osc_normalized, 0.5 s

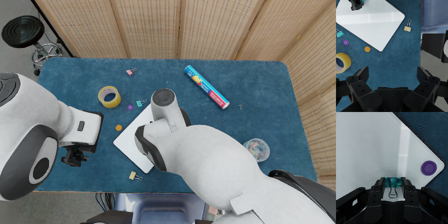R 481 37 42, -2 -1 -100, 13 -99 1, 29. L 335 250 322, 0 1 -100, -100 0 0, 85. Camera 245 5 861, 37 3 -93, 10 -99 1

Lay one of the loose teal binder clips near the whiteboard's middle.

[0.000, 0.003, 0.001, 0.000, 0.000, 0.000, 1.00, 0.000, 0.000, 0.000, 0.000, 0.000, 0.000, -1.00]
